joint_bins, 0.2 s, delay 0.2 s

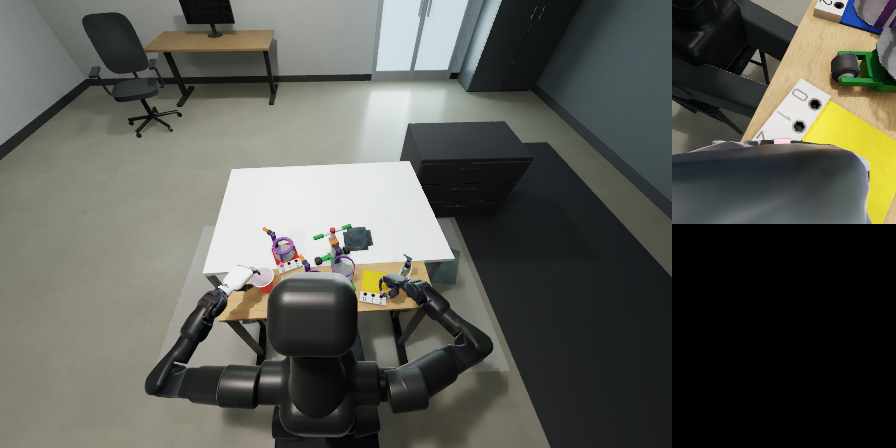R joints -36 -58 41 -11 -9 15 35, 401 -224 52, -30 57 -77, 89 46 -1, 13, tips -53 96 164, -57 129 176, -50 91 113, -69 94 108, -86 95 101. L joints -10 60 -4 -20 25 -3 -22, 406 312 137, 24 -17 -96, 85 -44 29, 45, tips -5 112 152, -4 179 160, 16 107 102, 27 112 103, 43 113 105. Camera -95 -35 1141, 63 1 -78, 2 -100 0

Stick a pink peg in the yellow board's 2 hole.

131 130 128 130 125 126 126 10 128 128 128 128 128 128 128 128 128 128 128 128 128 128 128 128 128 128 128 128 128 128 146 128 128 128 128 128 128 128 128 128 128 128 128 128 128 128
